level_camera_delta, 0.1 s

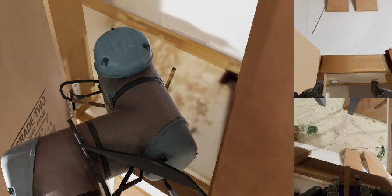R -18 657 408, 5 99 13, -94 0 33, 32. L -431 663 428, 46 52 72, -83 -3 56, 88. Camera 764, 0 77 64, 100 0 0

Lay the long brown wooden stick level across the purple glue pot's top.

R498471479500500500500
